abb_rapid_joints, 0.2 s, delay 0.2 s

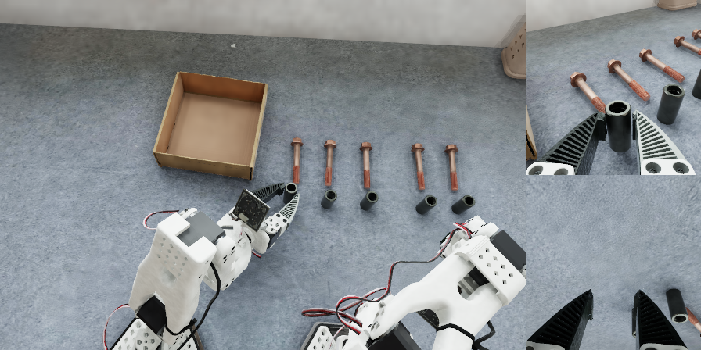R joints 51 -32 43 61 101, 113 -249 74, 18 -25 -95, 70 72 -5, 21. L joints 35 31 64 -79 -84, 194 -47 36, 76 -59 -28, -60 -79 5, 17. Camera -6 -1 562, 41 -1 -91, 3 -100 2
T_ROB_R: MoveAbsJ [50.5,-31.5,42.7,61.1,101.0], vmax, fine, tool0;
T_ROB_R: g_MoveTo 21.0;
T_ROB_L: MoveAbsJ [35.3,31.5,63.9,-79.3,-84.3], vmax, fine, tool0;
T_ROB_L: g_MoveTo 17.4;

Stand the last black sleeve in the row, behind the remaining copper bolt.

T_ROB_R: g_MoveTo 22.1;
T_ROB_L: MoveAbsJ [36.4,42.3,57.0,-86.3,-86.9], vmax, fine, tool0;
T_ROB_L: g_MoveTo 30.5;
